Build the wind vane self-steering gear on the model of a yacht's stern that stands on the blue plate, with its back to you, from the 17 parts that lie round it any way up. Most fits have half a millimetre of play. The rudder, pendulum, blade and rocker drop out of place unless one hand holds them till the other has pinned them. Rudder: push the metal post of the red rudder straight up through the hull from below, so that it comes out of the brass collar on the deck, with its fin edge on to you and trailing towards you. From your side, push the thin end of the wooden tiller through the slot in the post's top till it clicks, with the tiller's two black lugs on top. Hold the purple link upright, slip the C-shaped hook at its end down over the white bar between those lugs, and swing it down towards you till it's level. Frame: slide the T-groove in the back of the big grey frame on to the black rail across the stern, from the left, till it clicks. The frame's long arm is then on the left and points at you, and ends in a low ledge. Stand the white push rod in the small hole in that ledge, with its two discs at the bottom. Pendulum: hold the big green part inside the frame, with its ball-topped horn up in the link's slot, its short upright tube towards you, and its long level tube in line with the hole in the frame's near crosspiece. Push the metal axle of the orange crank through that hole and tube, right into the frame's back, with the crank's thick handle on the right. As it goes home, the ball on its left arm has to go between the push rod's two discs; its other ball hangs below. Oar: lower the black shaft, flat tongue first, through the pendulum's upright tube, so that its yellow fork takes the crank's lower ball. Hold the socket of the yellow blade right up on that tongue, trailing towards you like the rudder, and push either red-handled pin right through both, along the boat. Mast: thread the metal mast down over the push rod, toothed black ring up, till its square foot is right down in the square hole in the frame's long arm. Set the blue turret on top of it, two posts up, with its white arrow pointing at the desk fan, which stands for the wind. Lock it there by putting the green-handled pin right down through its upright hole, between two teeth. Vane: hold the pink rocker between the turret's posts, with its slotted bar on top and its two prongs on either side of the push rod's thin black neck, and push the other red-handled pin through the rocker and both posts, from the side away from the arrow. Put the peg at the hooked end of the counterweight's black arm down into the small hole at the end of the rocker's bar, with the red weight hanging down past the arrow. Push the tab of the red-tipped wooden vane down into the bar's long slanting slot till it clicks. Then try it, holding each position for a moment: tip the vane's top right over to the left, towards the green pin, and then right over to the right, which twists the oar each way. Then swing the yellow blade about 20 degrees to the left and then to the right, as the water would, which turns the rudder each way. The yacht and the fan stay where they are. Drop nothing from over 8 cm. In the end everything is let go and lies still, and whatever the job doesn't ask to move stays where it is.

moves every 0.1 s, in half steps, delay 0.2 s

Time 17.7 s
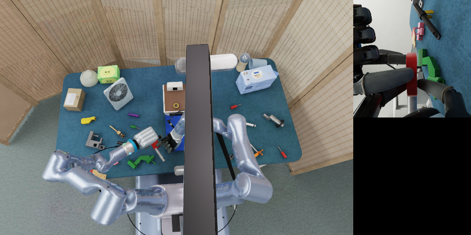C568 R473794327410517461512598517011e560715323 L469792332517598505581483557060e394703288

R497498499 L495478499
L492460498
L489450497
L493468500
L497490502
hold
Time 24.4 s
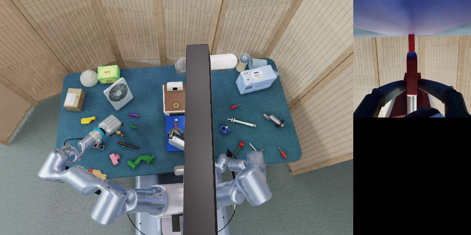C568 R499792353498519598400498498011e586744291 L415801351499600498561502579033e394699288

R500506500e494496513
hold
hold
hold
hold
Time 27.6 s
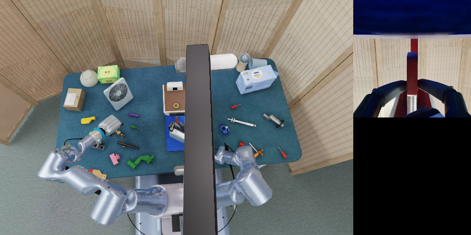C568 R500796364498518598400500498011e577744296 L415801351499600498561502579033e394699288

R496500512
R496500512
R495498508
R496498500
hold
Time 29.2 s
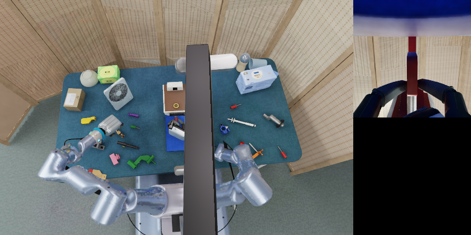C568 R499794367498517599400500498011e575743298 L415801351499600498561502579033e394699288

R505492504
R504492502
R504488502
R504490502
R502490503
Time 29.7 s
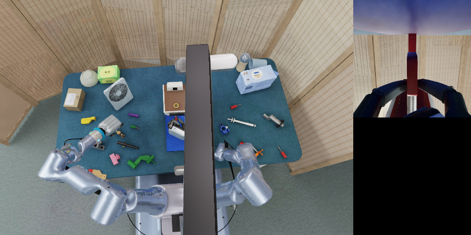C568 R499793367498517598400501498011e578742299 L415801351499600498561502579033e394699288

R501494502
R501494502
R501494502
R501494502
R501496502
hold
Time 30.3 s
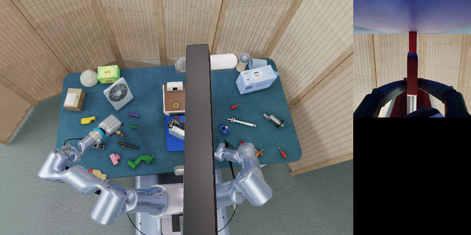C568 R499792367498517599400500498011e579742299 L415801351499600498561502579032e394699288

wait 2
R501490502
R501476502
R501472502
R501478502
R501482502
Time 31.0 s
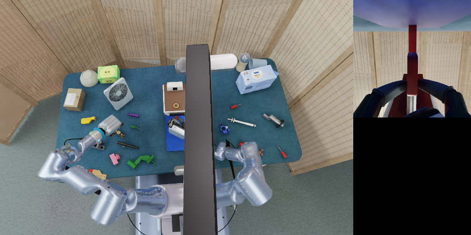C568 R499789367498517599400500498011e582740300 L415801351499600498561502579032e394699288

R501484502
R501486502
R501486502
R501490502
R501494502
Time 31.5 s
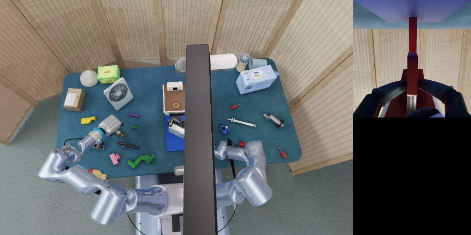C568 R499785367498517599400500498011e585738301 L415801351499600498561502579032e394699288

R501496502
R501496502
R501496502
R501496502
R501496502
R501496502
R501496502
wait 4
R501494502509500499495
R501488502516500500495
R498474501513500502495
R497460499507500503495
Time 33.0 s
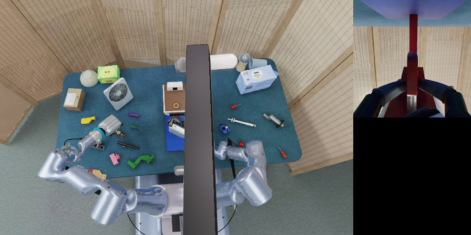C568 R499784368498514599400501498011e586738301 L415801351499600498561502579032e394699288

R497462499
R497474499
R497482499
R497486499
R499492498
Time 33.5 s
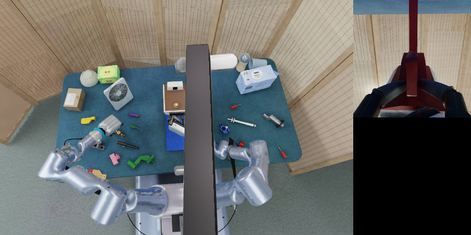C568 R499776368499509600400500499011e589736301 L415801351499600498561502579032e394699288

R499494498
hold
hold
hold
hold
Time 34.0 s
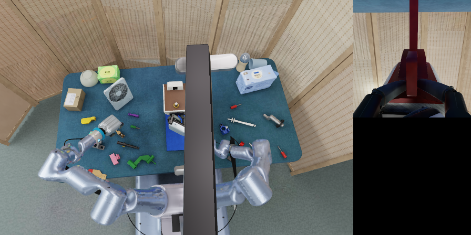C568 R500774368499509600400500499011e591735301 L415801351499600498561502579032e394700288

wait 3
L498512501492498491512
L497524502485498483512
L498520504492502491506
L505518501498504497500
L504518500
L503520498498502497500
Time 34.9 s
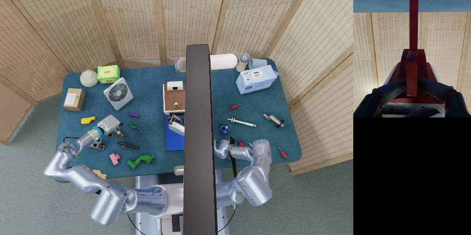C568 R500774368499509600400500499011e591735301 L415804351508599492560502580035e396705290

L502512496
L502512496
L501512497
L502512496
L502512496
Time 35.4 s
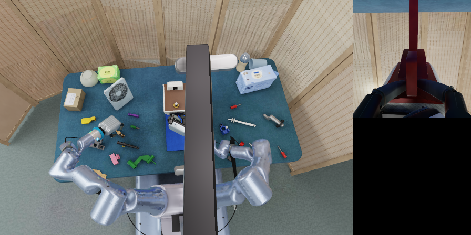C568 R500774368499509600400500499011e591735301 L415808351509599491561501579035e398710290

L501512497
L501508497498500501461
L501504497500500500461
L498502501500500500489
L498500501500500500489
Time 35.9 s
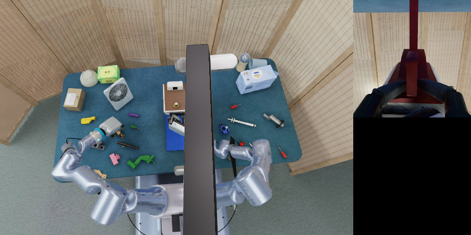C568 R500774368499509600400500499011e591735301 L416810351509599491561502579016e399712290

L502500499500500500489
hold
hold
hold
hold
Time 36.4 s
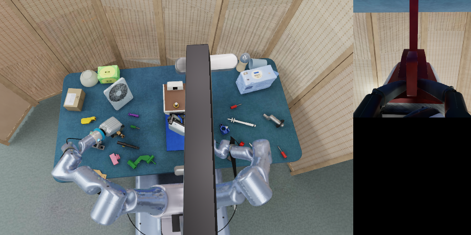C568 R500774368499509600400500499011e591735301 L416810351510599491561501579016e398711290

L504474502503502498490
L512448504506502499490
L526420512515506493490
L537406515519508489490
L546402514522510486490
L552402515522512486490
L558406514524512485490
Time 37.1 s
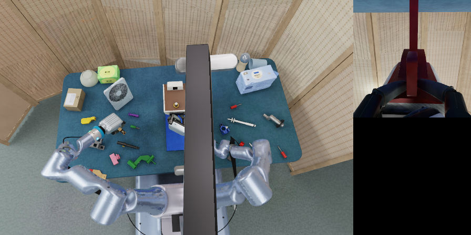C568 R499774368499509600400500499011e591735301 L422794352514599500565491575016e395701289

L562408514525512487490
L567414511523518488490
L567416511523524491490
L576422505521530496490
L579428503520534502490
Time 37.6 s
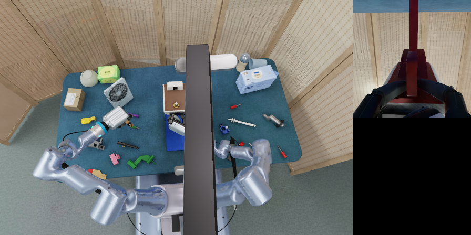C568 R499774368499509600400500499011e591735301 L437772355525595517572470562017e393691288

L582436500516534507490
L584442496512534509490
L579458492507532512490
L573470489504528514490
L559478490500522512490
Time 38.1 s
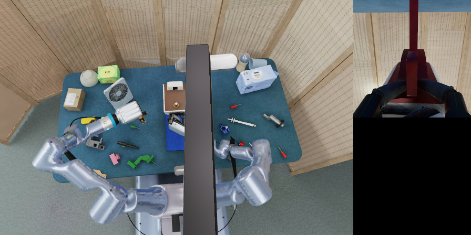C568 R499774368499509600400500499011e591735301 L457756355527594522588466535017e398682294

L558484488497520514490
L565490484493520516490
L562490483494518513490
L561496484490516515490
L564502482485514518490
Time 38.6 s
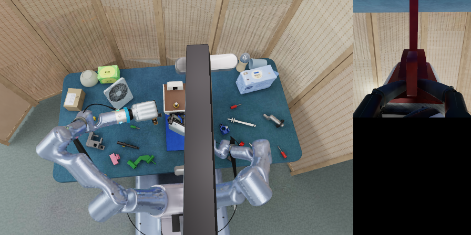C568 R499774368499509600400500499011e591735301 L474752352520597515596478518017e407672301

L562500483489514516490
L554502486487512513490
L550508486486508511490
L546506491489506509490
L536506490491506508490
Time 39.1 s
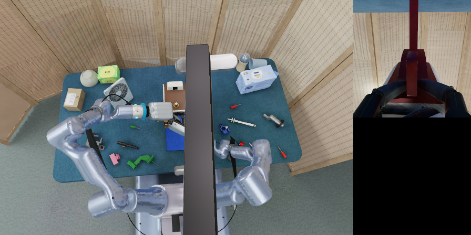C568 R499774368499509600400500499011e591735301 L489752348508600500599492510017e418665306

L522504494494504506490
L520506497494502506490
L519506500493502504490
L519504500495502503490
L515504498495502503490
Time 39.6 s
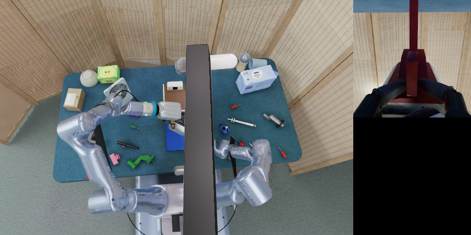C568 R499774368499509600400500499011e591735301 L496753347502600492600498508017e426664310

L515504498495502503490
L515504498495502503490
L515504498
L509502499
L503502498
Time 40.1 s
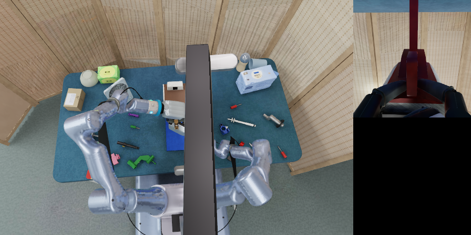C568 R499774368499509600400500499011e591735301 L500754347500599488600501507017e430664311

hold
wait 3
L501500502496502500490
L502500508493504500490
L503500505
hold
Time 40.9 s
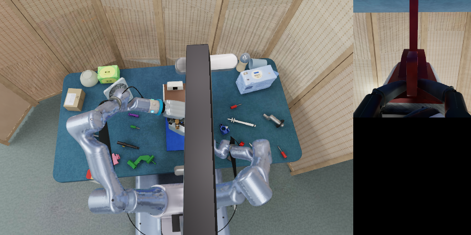C568 R499774368499509600400500499011e591735301 L501754347500599486600501507017e432664312

hold
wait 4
L500500504
L498500508497502499490
L497500511
L497502511
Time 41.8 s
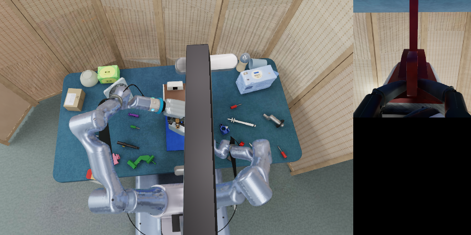C568 R499774368499509600400500499011e591735301 L501754348499599485600501505017e433666313

L497502511
L496504512
L496504512
L497504514
L497504514
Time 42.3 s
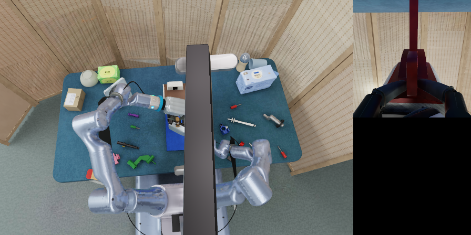C568 R499774368499509600400500499011e591735301 L501753350500599483600500503017e434668314

L496504512
L497502507
L497502507
L497502507
L498502504
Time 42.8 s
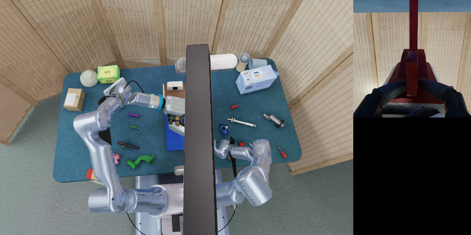C568 R499774368499509600400500499011e591735301 L501754351500599483600501503017e435669315

L498502504
L498502504
L498500504
L498500504
L498500504
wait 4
L499500503497502499490
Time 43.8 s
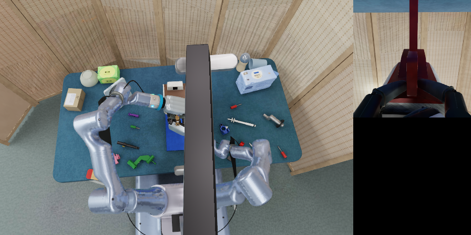C568 R499774368499509600400500498011e591735301 L501754352500599484600501504017e435669315

L498500508
L499502510497502499490
L500502507
L499504503
hold
hold
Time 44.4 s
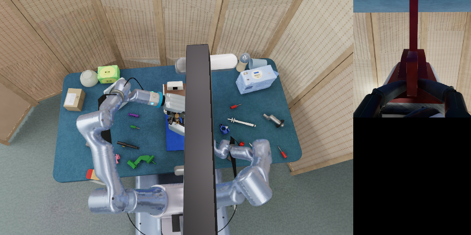C568 R499774368499509600400500498011e591735301 L501754354500598482600500504017e436672316

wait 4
R500500500500500500520
R500500500500500500520
R500500500500500500509
R501506502499500498505
R501506502
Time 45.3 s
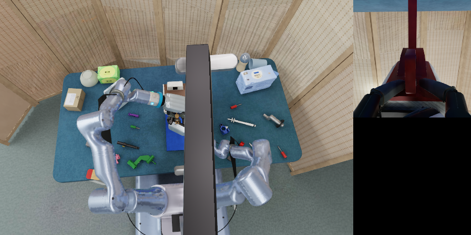C568 R499773368498509600400500498018e591735301 L500754354500598482600500503017e436672316

R501504502
R503504501
R502502492 L499500510
R500500484 L499500522
R501500474 L498502532
R499500468 L497502530
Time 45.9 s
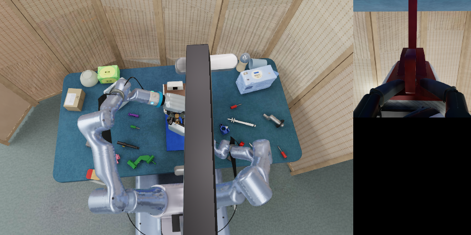C568 R499773367498509600400500498020e591735301 L500754355500598481600500503017e437673316

R500500477 L500500519
R499500479 L499500510
R502502480 L499500505
R501502478 L499500505
R501502483 L499500505
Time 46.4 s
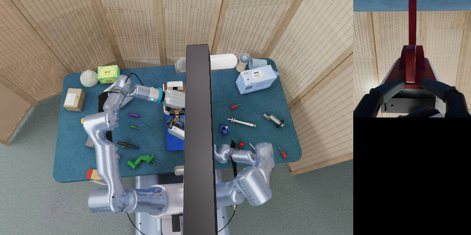C568 R499773362498509600400500498020e594736298 L500754359500598481600500503017e439678318

R501504483 L499500505
R501504483 L499500505
R500504484 L499500505
R500502488 L499500505
R500504493 L500500504
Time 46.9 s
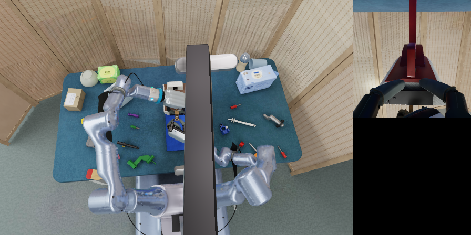C568 R499772358498509600400500498020e595736295 L500754359500598481600500503017e439678318

R500504496 L500500504
R501504497 L500500504
R501504497 L500500504
R501504497 L500500504
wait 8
L498500508496500498490
L499500514493500497490
L498502513492502498490
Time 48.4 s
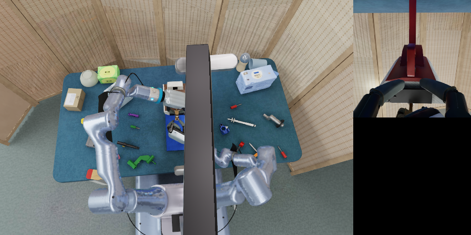C568 R499773357498509600400500498020e596737295 L500754360500598481600500503016e439679318

L500502507495502499490
L499502503
L499500503
hold
hold
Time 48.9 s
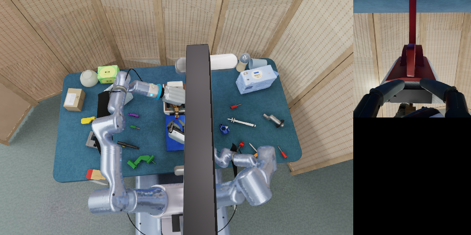C568 R499773357498509600400500498020e596737295 L500754363502597476600499503016e442689319

hold
L501498497
hold
hold
hold
hold
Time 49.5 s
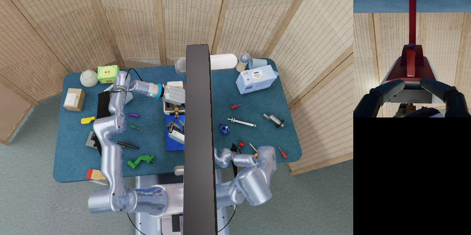C568 R499773357498509600400500498020e596737295 L500754363502597477600499503016e443690319

L501498497500502500514
L501498497500502500513
L501498497500500500510
hold
L503496501e504510500
L502496503e505512501
L503500501e504514500
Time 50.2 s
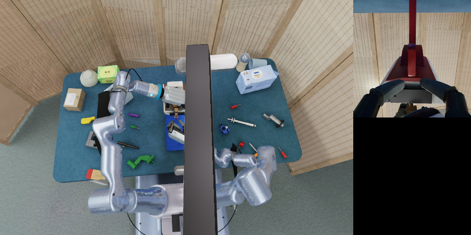C568 R499773357498509600400500498020e596737295 L499754362501597476600500503018e443690319

L503502501499500498500e503514501
L501502502499500498479e503514501
L502504499499500498479
L499502498500500500488
L500502500500500500489
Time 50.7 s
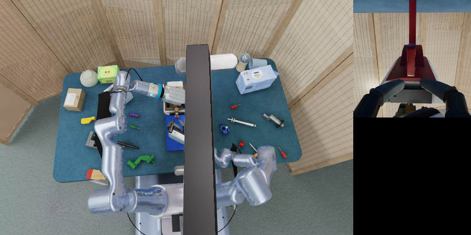C568 R499773357498509600400500498020e596737295 L500754363502597476600499502017e443692319

L500502500500500500489
hold
hold
hold
hold
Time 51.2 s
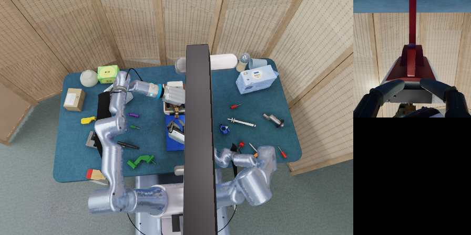C568 R499773357498509600400500498020e596737295 L500754363502597476600499502017e444692319

L498500501
L499500503
L499498503
Le496486500
L499498503e496482500
L499498503e494482501
L499498503e493480500
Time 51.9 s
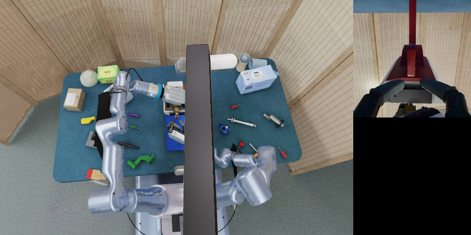C568 R499773357498509600400500498020e596737295 L500754363502597476600499502017e444694319

Le493478500
Le493478500
Le493476500
Le491476501
L502498503495490510490e498448501
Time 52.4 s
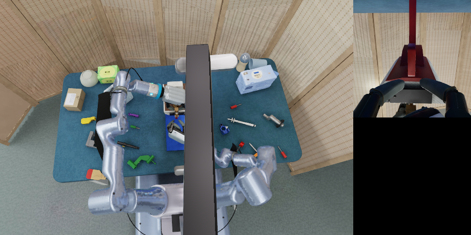C568 R499773357498509600400500498020e596737295 L500754363502597476600499502017e444693319

L505498504489482521490e507430500
L501500506504488514490
L499504505520496502490e477430488
L494502506519504486490
L491502505517512473490
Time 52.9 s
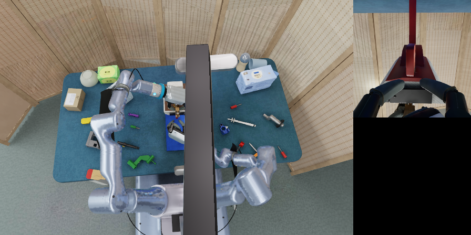C568 R499773357498509600400500498020e596737295 L501754363497597476599506509017e443683319

L492500495505518478490
L493498485498520489490
L497496472490516511490
L499494461479510527490
L503492477481500526490
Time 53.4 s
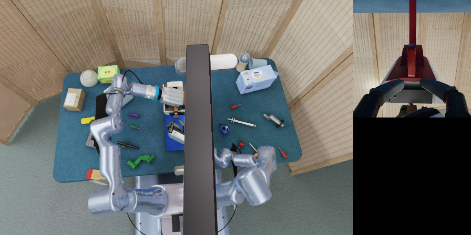C568 R499773357498509600400500498020e596737295 L499754363508598483600492498017e440691319

L504496488483492518490e520480502
L504496507492486498490e495492499
L504498521501486483490e478504499
L504498530504484479490
L505498532504488488490
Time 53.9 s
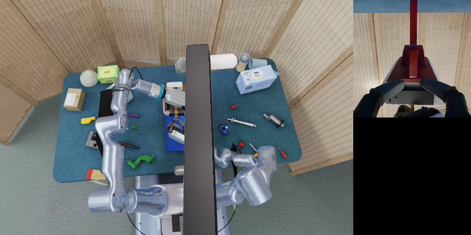C568 R499773357498509600400500498020e596737295 L499753359495595469600506501017e445689320

L503502520509490488490
L502508511517490482490
L498504508515494502490
L495504508516504526490
L494502509514518534490
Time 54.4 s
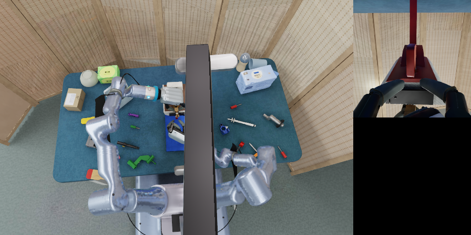C568 R499773357498509600400500498021e596737295 L500754363511597477599491510017e438687319

L490498511505524532490
L493498504498512508490
L498496497492496486490
L500496496489490481490
L500498496495496491490
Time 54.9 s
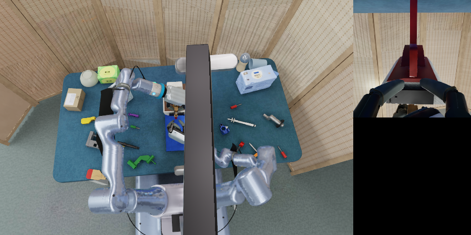C568 R499773357498509600400500498021e596737295 L499754363494598480600506500017e445687320

L498498497
Le503508501
L500498496
L500498496
Le503510501
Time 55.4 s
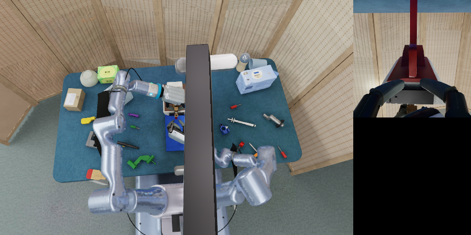C568 R499773357498509600400500498021e596737295 L499754363501597477600500503017e443690319

Le503512501
Le503512501
Le503512501
Le503512501
L503502501e503516501
